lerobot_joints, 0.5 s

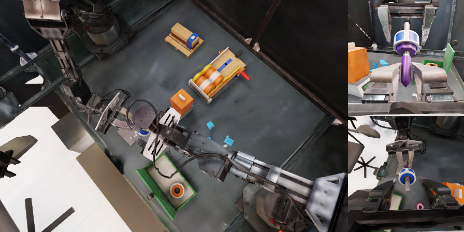R joints 19 1 27 -1 16 3, -153 -10 161, -21 67 -72, 96 29 -2, 62. L joints -46 34 32 114 85 -158, -169 31 116, 33 -94 10, -94 -33 0, 14. Camera -187 -190 793, 19 22 -96, 74 -67 -1
{"right_j1.pos": 18.8, "right_j2.pos": 0.9, "right_j3.pos": 26.9, "right_j4.pos": -0.9, "right_j5.pos": 16.5, "right_j6.pos": 3.0, "right_grip.pos": 90, "left_j1.pos": -46.0, "left_j2.pos": 34.1, "left_j3.pos": 32.4, "left_j4.pos": 114.3, "left_j5.pos": 85.2, "left_j6.pos": -157.8, "left_grip.pos": 21}

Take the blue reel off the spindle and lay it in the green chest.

{"right_j1.pos": 18.9, "right_j2.pos": 2.3, "right_j3.pos": 26.2, "right_j4.pos": -1.2, "right_j5.pos": 15.7, "right_j6.pos": 3.2, "right_grip.pos": 85, "left_j1.pos": -46.0, "left_j2.pos": 34.1, "left_j3.pos": 32.4, "left_j4.pos": 114.3, "left_j5.pos": 85.2, "left_j6.pos": -157.8, "left_grip.pos": 0}
